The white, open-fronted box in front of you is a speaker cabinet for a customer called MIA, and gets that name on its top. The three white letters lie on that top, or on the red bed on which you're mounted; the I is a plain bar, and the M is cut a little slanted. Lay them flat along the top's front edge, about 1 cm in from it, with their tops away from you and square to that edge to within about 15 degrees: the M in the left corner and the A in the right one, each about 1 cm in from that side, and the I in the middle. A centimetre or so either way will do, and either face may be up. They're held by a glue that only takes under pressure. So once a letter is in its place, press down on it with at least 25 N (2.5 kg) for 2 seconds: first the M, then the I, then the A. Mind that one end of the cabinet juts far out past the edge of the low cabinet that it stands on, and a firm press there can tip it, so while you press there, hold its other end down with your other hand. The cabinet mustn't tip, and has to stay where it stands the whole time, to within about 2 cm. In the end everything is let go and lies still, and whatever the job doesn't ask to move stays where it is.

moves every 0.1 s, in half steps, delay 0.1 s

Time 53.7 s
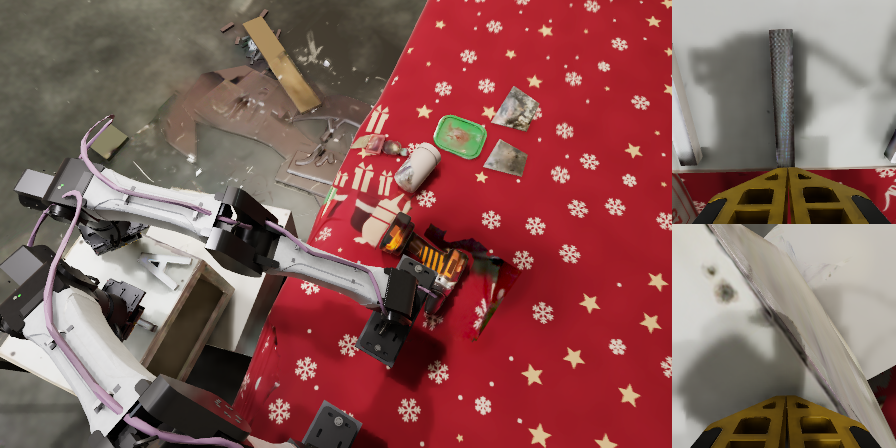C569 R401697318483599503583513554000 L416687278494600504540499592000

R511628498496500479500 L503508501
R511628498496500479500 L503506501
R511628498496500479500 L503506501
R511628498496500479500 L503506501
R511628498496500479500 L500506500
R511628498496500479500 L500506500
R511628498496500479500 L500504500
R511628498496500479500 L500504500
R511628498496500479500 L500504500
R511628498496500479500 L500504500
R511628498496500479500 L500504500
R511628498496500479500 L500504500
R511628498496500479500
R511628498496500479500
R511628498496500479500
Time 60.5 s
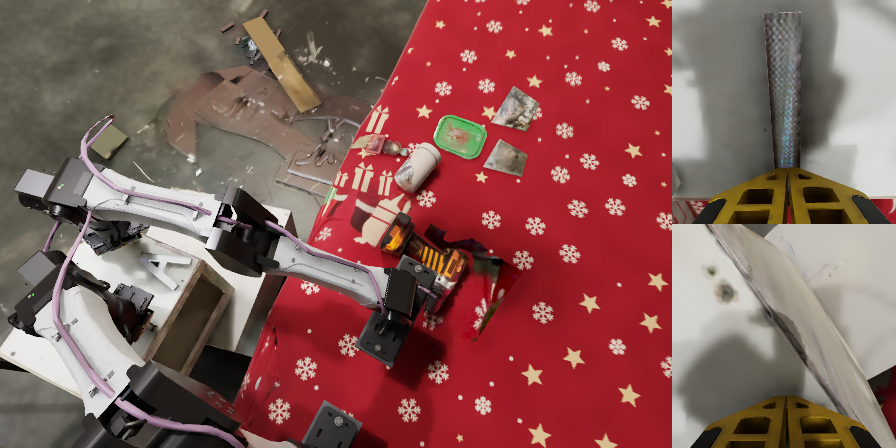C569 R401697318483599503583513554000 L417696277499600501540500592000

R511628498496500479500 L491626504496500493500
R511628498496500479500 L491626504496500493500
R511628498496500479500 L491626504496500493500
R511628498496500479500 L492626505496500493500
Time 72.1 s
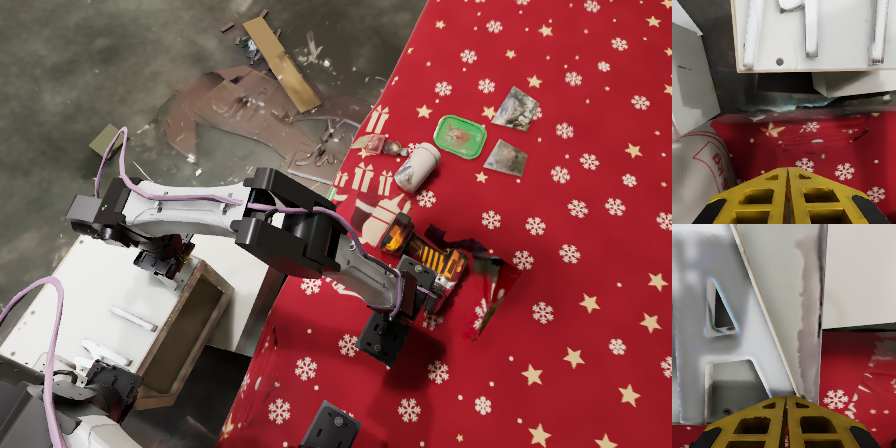C569 R430695307497600500540501592000 L424666247478597509540500592000

R493626500497500492500
R493584500497500492500
R493544500497500492500
R494504499497500492500
R497474499496500491500
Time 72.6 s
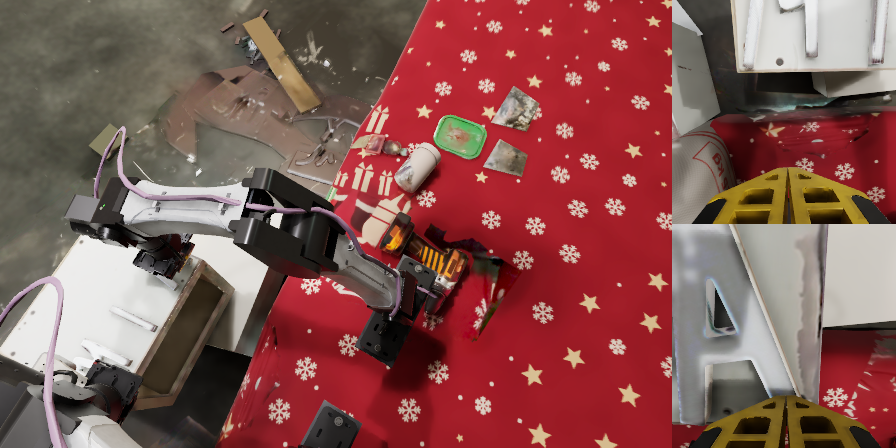C569 R430695307499600500540500592000 L424666247478597509540500592000

R508438502499500498500
R519404504501500504500
R558384508504500509540 L500500500500500500540
R581368514506500517540 L500500500500500500540
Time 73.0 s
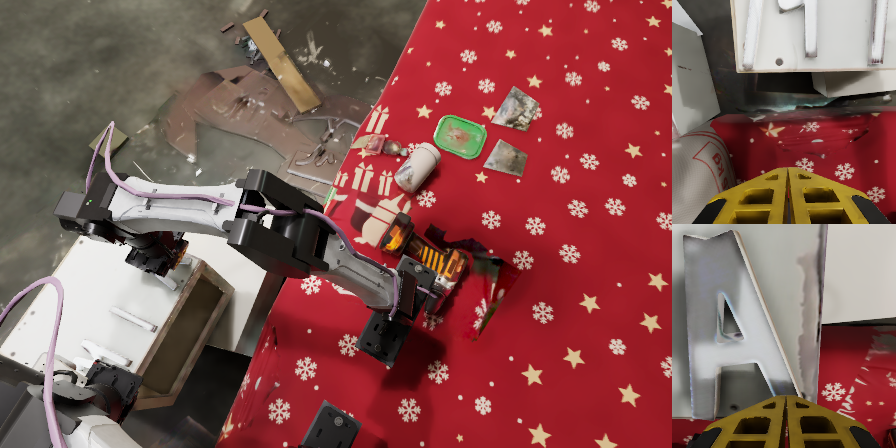C569 R429692307501600499539500592007 L424666247478597509540500592007

R606366524508500523540 L500500500500500500540
R617382529512500526531 L500500500500500500531
R612410529511498524524 L500500500500500500524
R600432528513498523509 L500500500500500500509
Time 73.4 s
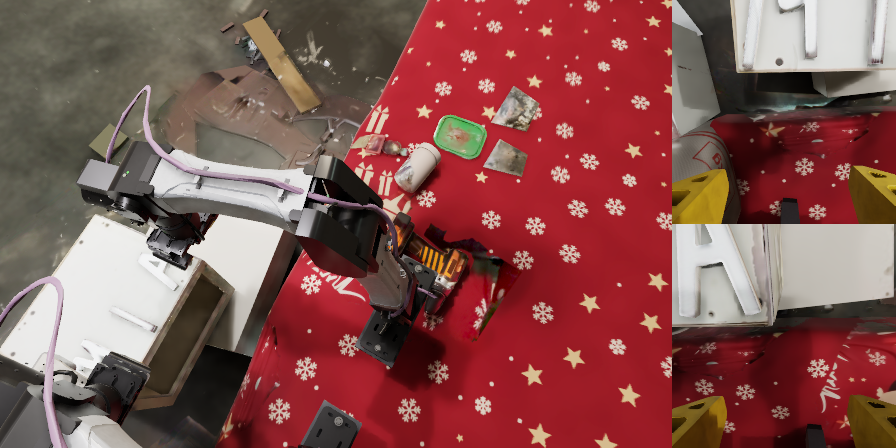C569 R445676311493600502541501591065 L424666247478597509540500592066

R580444524510496522500
R568450520510496522500
R553456515510496520500
R543462510508496516500
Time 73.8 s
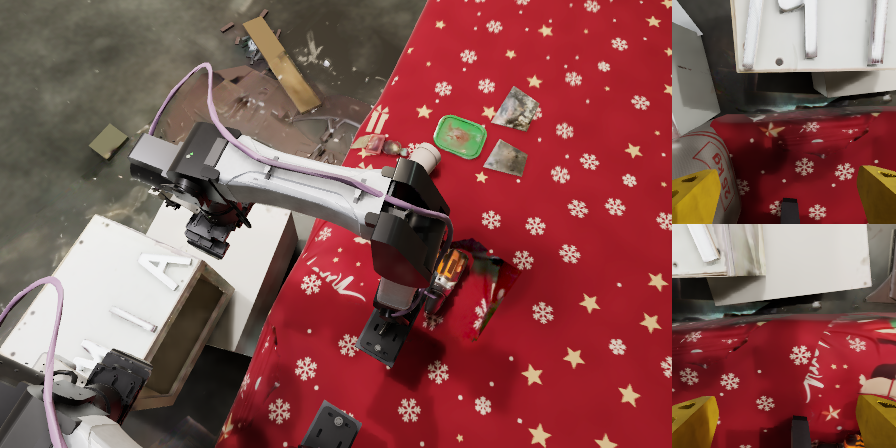C569 R457670314487599505541501591070 L424666247478597509540500592070

R530468506507496514500
R524474504506496513500
R517476501503498512500
R511476498502498511500
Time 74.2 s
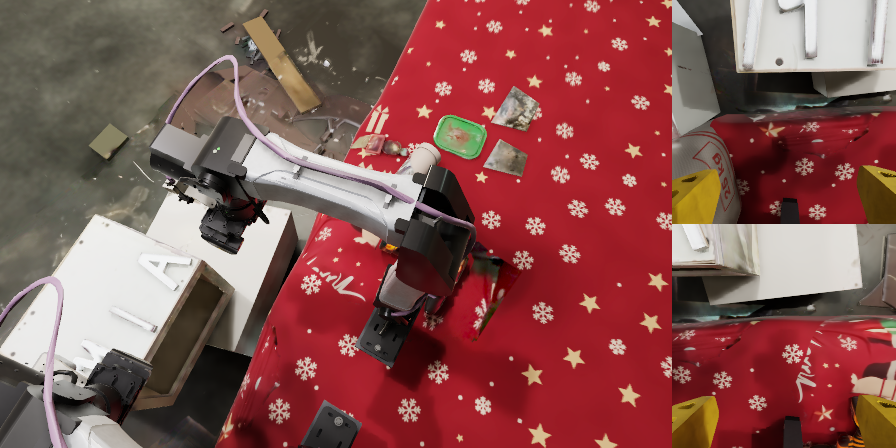C569 R463667316483598507540500592070 L425666247478597509540500592070

R506478498502498511500
R506480498504498509500
R506480498504500509500
R506480498504500509500
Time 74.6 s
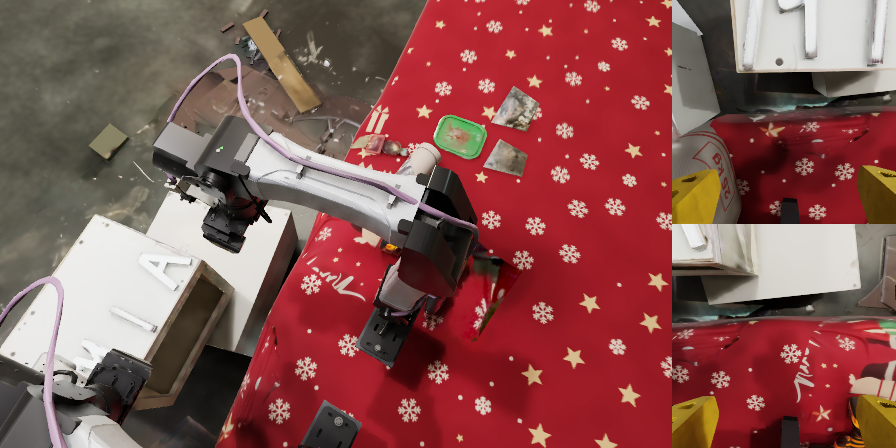C569 R463667316483598508539500592070 L425666247478597509540500592070

R505480497501500509500
R503488498
hold
hold
